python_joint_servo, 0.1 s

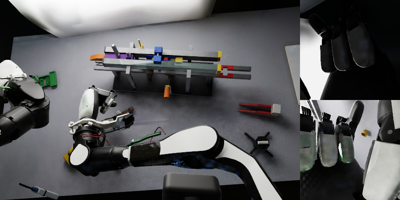R joints -20 -144 97 -87 -76 -12, 333 231 69, 1 -4 -100, -85 -52 1, 28, tips 48 100 69, 50 48 74, 23 76 8, 36 74 -7, 49 74 -22. L joints 44 -31 50 -106 -66 113, 371 483 166, 51 -6 -86, 49 84 23, 29, tips 27 -107 64, 26 -52 66, 13 -81 2, 28 -79 -10, 44 -78 -23. Camera 142 22 852, 28 12 -95, 7 -99 -11
right.servo_j([-0.347, -2.509, 1.694, -1.517, -1.322, -0.218])
right.gripper.move(0.028)
right.move_thumb(0.048, 0.100, 0.069)
right.move_index(0.050, 0.048, 0.074)
right.move_middle(0.023, 0.076, 0.008)
right.move_ring(0.036, 0.074, -0.007)
right.move_little(0.049, 0.074, -0.022)
left.servo_j([0.762, -0.536, 0.874, -1.857, -1.155, 1.976])
left.gripper.move(0.029)
left.move_thumb(0.027, -0.107, 0.064)
left.move_index(0.026, -0.052, 0.066)
left.move_middle(0.013, -0.081, 0.002)
left.move_ring(0.028, -0.079, -0.010)
left.move_little(0.044, -0.078, -0.023)

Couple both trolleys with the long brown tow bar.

right.servo_j([-0.349, -2.546, 1.738, -1.514, -1.335, -0.219])
right.gripper.move(0.034)
right.move_index(0.050, 0.048, 0.073)
left.gripper.move(0.035)
left.move_thumb(0.027, -0.106, 0.064)
